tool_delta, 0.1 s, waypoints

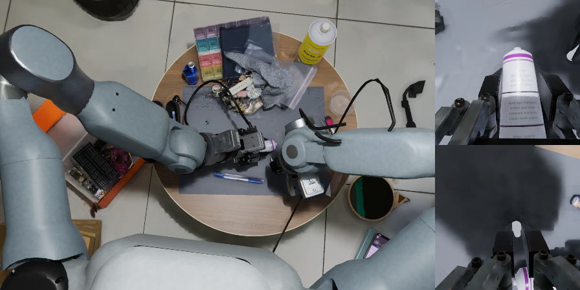R 170 1048 119, -2 100 0, -96 -2 -28, 10. L 132 1046 174, 70 70 14, 20 0 -98, 32. Camera 1064, 0 99 17, 100 0 0

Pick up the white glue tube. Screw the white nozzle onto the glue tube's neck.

R499499481490494501490 L515498485497507502468
